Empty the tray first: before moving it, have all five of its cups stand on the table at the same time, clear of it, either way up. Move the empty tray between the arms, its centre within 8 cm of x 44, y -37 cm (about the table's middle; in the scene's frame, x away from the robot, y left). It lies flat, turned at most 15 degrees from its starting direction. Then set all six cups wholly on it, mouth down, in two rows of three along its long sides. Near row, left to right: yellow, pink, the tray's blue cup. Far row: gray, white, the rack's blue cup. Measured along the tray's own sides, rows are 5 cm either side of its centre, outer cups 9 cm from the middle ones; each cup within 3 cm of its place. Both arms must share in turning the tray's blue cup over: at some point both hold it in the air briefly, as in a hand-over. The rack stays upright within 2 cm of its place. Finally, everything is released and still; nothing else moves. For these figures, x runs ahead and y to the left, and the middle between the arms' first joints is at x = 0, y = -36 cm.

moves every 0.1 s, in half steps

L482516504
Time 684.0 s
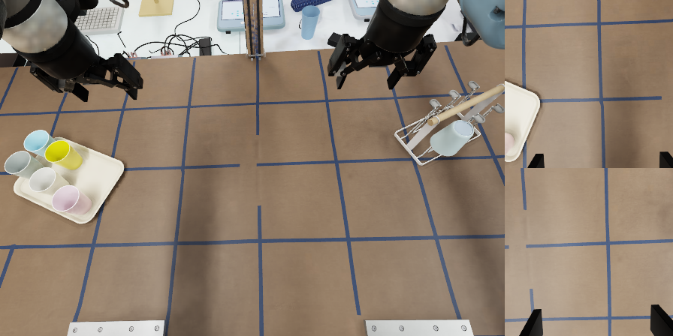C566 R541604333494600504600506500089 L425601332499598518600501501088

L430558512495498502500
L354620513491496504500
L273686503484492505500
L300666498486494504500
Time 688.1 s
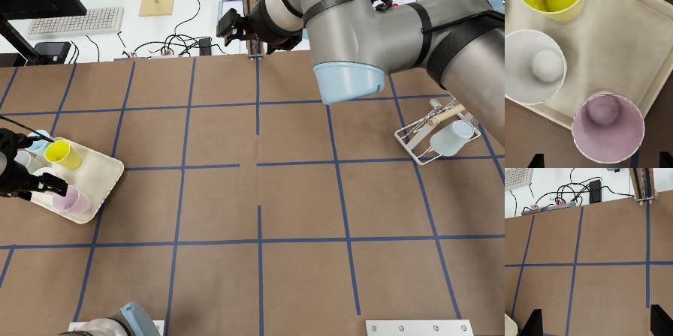C566 R483603365456577546590542515089 L353667306500600500599500510088

R270466491537480552500
R272464467536476554500
R280462444534474555500
R288462421531472556500
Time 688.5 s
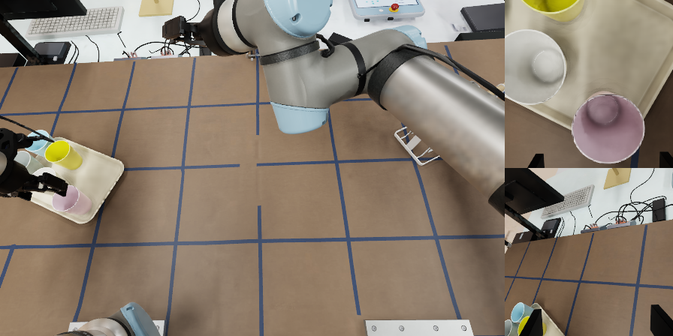C566 R456599362437557552576557531089 L353667306500600500599500510088

R300462402529470555500
R315464385527468551500
R329466370525466550500
R344470360522466546500
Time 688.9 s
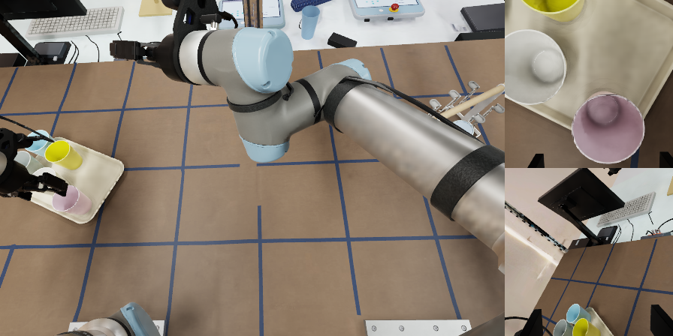C566 R433594350420535548558567547089 L353667306500600500599500510088

R361474353522466544500
R379480350519466540500
R396484352518466537500
R412488356516468534500
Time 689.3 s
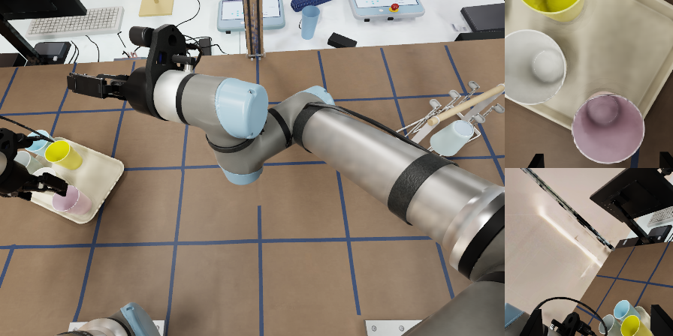C566 R417591332409517538538571559089 L353667306500600500599500510088

R428492365513472530500
R441496379512474525500
R455498395509478521500
R466500416507482515500
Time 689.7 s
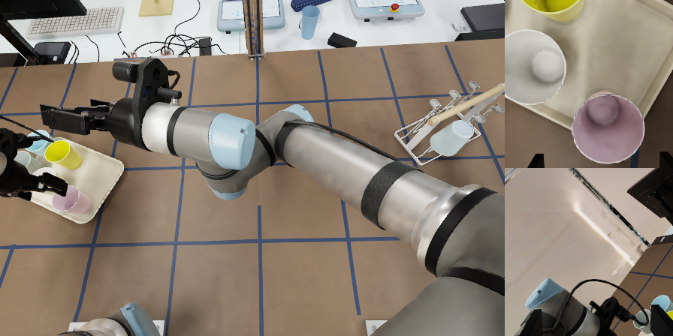C566 R410590318404504529523571567089 L353667306500600500599500510088

R476502439505488512500
R485502460502492508500
R490502476500496504500
R495502488
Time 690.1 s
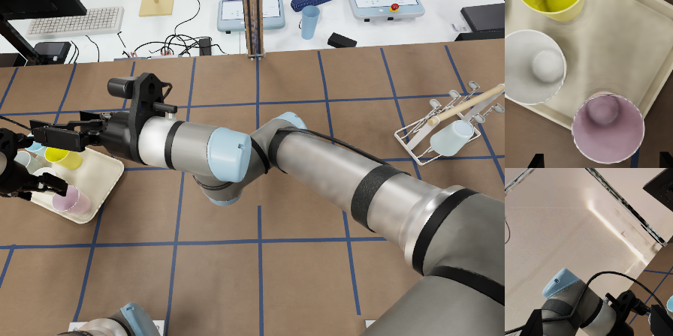C566 R408590312403500525518571568089 L353667306500600500599500510088

R497502494
R497502496
R499502497
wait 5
L504508505
L509518509
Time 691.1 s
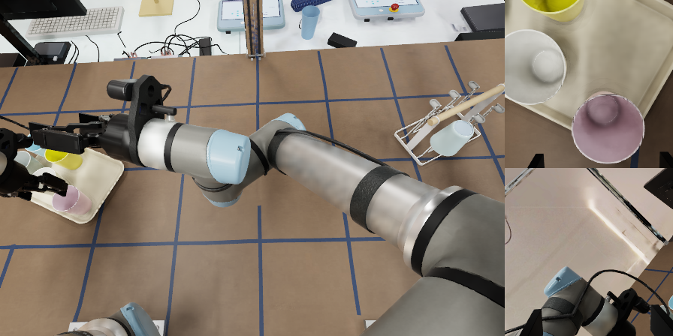C566 R407590311403500525517571568089 L354667306500600500599500510088

L513526514
L516534516
L516538513
L512542511
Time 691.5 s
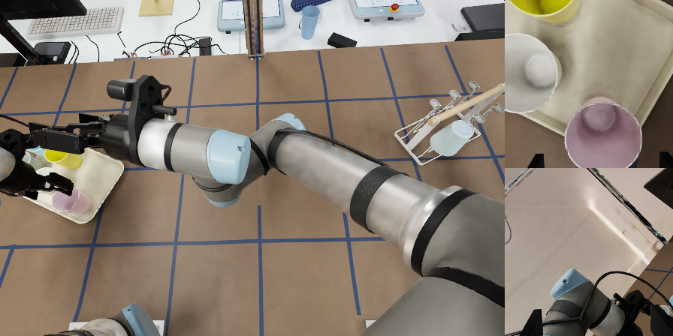C566 R407590311403500525517571568089 L355671308500600500599500510088

L508544507
L504546505
L504544502
L504542502
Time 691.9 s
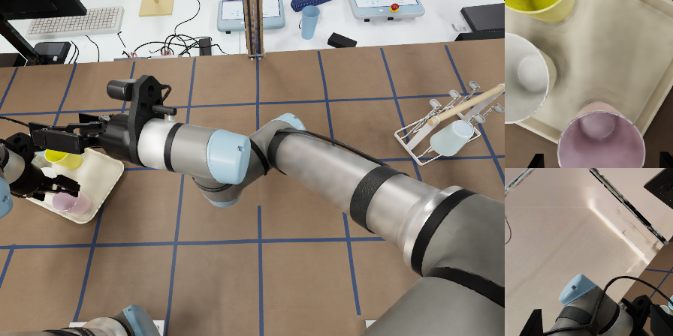C566 R407590311403500525517571568089 L356676308500600500599500510088

L502538501
L502536501
L502534501
L502534501
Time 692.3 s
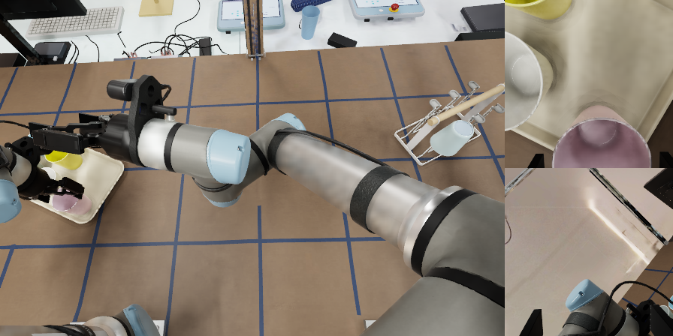C566 R407590311403500525517571568089 L356680309500600500599500510088

L502530501
L502528501
L502520501500500500460
L502514501500500500460
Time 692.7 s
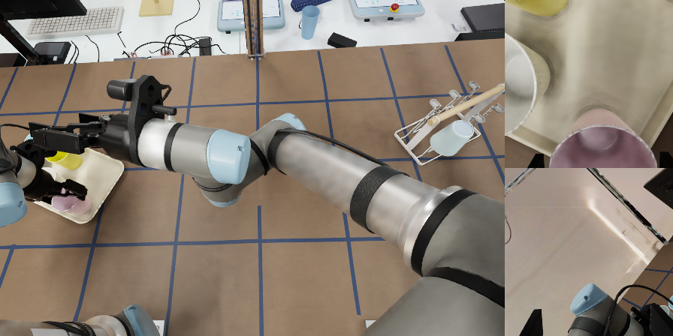C566 R407590311403500525517571568089 L356684309500600500599500510087

L502508501500500500460
L503506499
L503504499500500500460
L503502499498500499460
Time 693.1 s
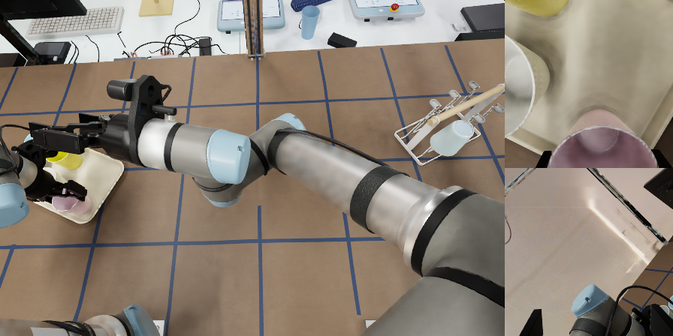C566 R407590311403500525517571568089 L356684309500600500599500510077

L503474499498500499460
L503444499
L513408500496500486490
L520374504494500474490
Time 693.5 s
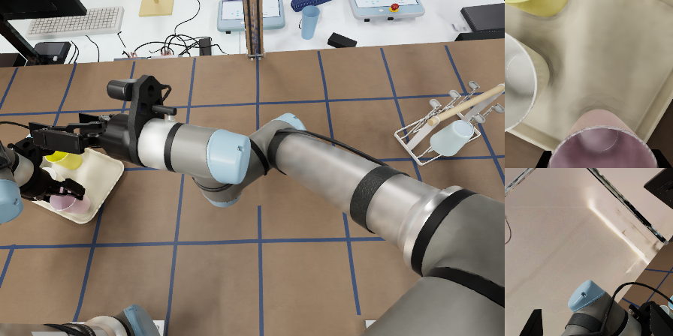C566 R407590311403500525517571568089 L357679309502600499599498510077

L533364507491500458490
L541362509488500448490
L548362508486500442490
L550364509486500438490
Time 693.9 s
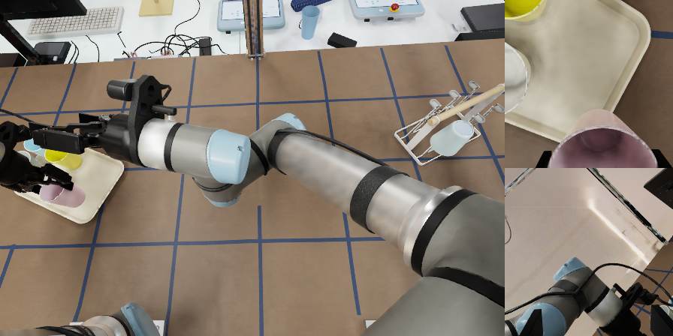C566 R407590311403500525517571568089 L361664310521598494597479511077

L552366510484500437490
L552368510485498435490
L552368510485498435490
L552368510484498434490
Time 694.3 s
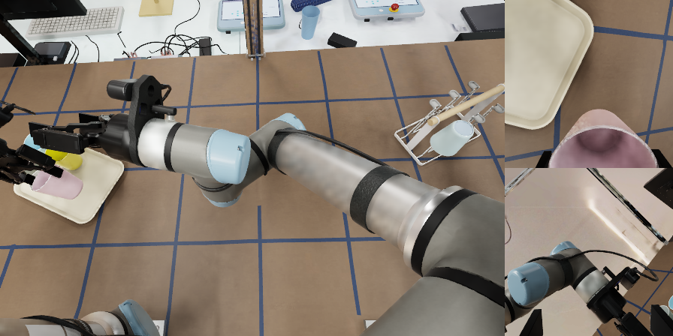C566 R407590311403500525517571568089 L368649311546588488588455513077

L552368510484500434490
L552368510484500434490
L552368510484500437490
L552368510484500437490
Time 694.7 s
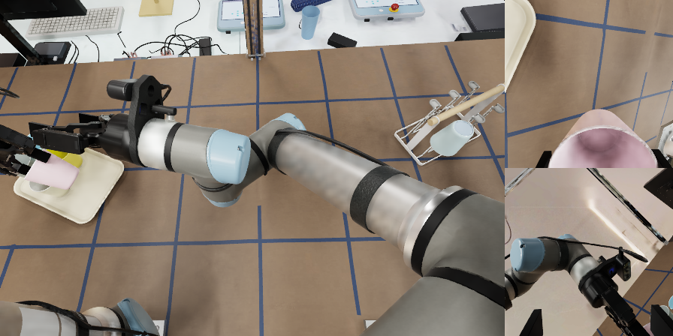C566 R407590311403500525517571568089 L374634312568571482573434517077

L549368511484498437490
L549368511484498434490
L549368511484498434490
L549368511484498434490
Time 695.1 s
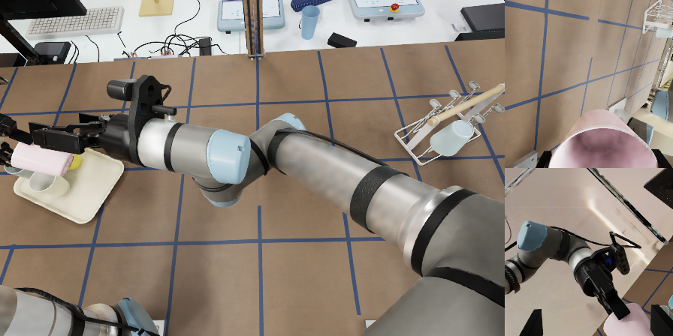C566 R407590311403500525517571568089 L380618313585548478553418522077

L549366511484500434490
L548366513485500435490
L548370513484500437490
L546374512485500439490
